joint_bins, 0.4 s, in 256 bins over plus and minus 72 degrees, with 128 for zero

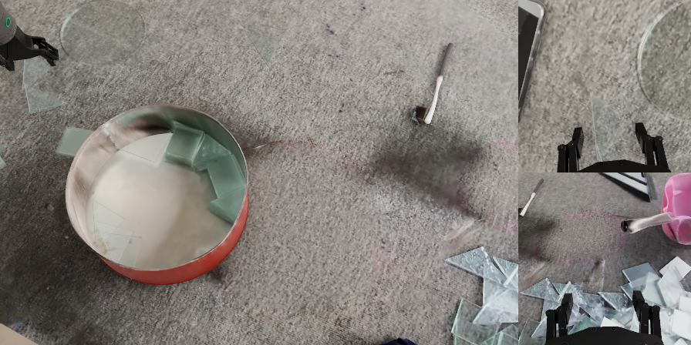R joints -5 16 23 -115 -8 55 47, 476 -321 147, 79 23 -56, 27 -96 -2, 72. L joints -59 50 46 -26 -79 65 15, 475 641 27, 21 15 -97, 59 -81 0, 65. Camera 135 10 826, 38 20 -90, 46 -89 0

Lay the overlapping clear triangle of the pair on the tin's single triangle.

128 128 128 128 128 128 128 255 129 127 126 129 126 127 132 210
